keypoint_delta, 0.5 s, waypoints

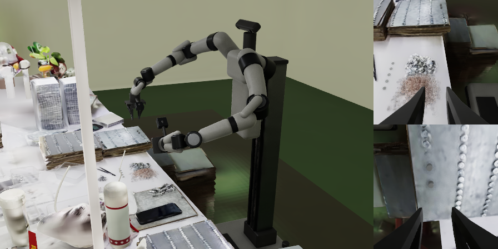R -274 714 2065, -1 100 0, -93 -1 -36, 31. L -116 679 1600, -31 42 85, 94 1 34, 23. Camera 845, 0 34 94, 100 0 0

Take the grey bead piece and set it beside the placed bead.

R503503501510499500502502499 L501501500503498502495498498
